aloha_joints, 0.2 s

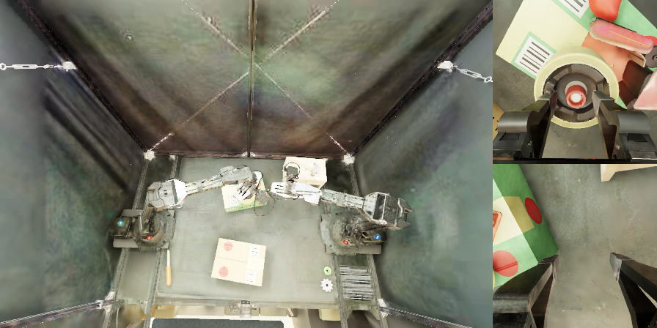R joints -24 -6 30 -12 54 82, 170 -165 123, 24 11 -96, -14 -98 -14, 53. L joints 19 27 -22 -1 85 59, 161 10 151, -2 0 -100, 77 -64 -1, 40. Camera -175 8 1137, 44 0 -90, 2 -100 1
[0.333, 0.474, -0.393, -0.024, 1.482, 1.026, 0.73, -0.415, -0.110, 0.530, -0.217, 0.944, 1.431, 0.97]

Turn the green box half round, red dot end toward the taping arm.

[0.333, 0.469, -0.393, -0.026, 1.482, 1.021, 0.75, -0.415, -0.110, 0.530, -0.217, 0.944, 1.432, 0.98]
